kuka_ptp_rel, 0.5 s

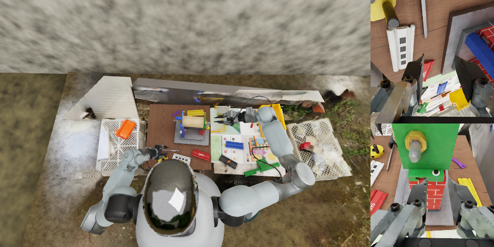R joints -10 25 -31 79 46 5 -70, 474 -206 235, 7 86 -50, 100 -8 1, 23. L joints 80 -56 -23 -128 -146 -12 -66, 299 93 112, 29 -55 -78, 92 -6 39, 34. Camera 63 -34 1337, 33 1 -94, 3 -100 0

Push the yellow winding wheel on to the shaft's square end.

R: PTP_REL {A1 0.03, A2 -0.03, A3 -0.06, A4 0.02, A5 -0.05, A6 -0.10, A7 0.02}
R: GRIP(23.6)
L: PTP_REL {A1 -4.49, A2 7.30, A3 5.86, A4 -0.26, A5 5.51, A6 11.80, A7 -2.29}
L: GRIP(92.2)
